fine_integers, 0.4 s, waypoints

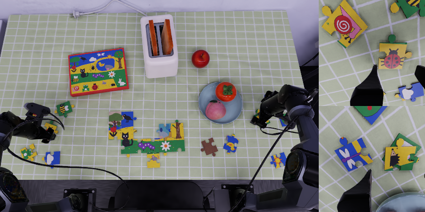R 322 -411 32, 0 0 -100, -83 56 0, 94. L 258 444 29, -1 0 -100, -32 -95 1, 68. Camera 149 -3 848, 25 -1 -97, -2 -100 0
32199,-41084,3242,14775,-27689,32,9425,25813,44411,2903,30937,-5087,-220,6815

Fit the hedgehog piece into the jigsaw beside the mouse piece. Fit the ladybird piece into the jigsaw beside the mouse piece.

32051,-40991,3135,14582,-27826,-178,9526,26022,44677,3080,31055,-5035,-25,6840
